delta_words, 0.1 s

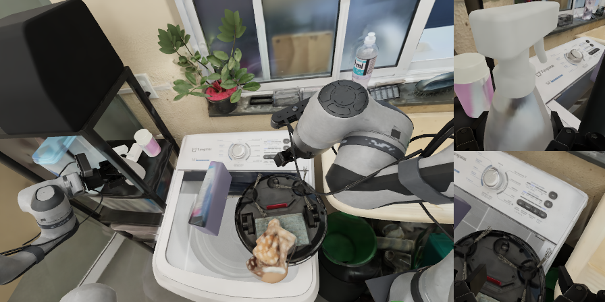R 68 590 424, -14 91 38, 94 0 35, 88. L -566 678 551, 73 40 55, 60 0 -80, 76. Camera 998, -18 76 62, 97 23 0

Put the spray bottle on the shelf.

R right 0 L right 1 down 18 away 14 tipnear 1 tipleft 1 close 40
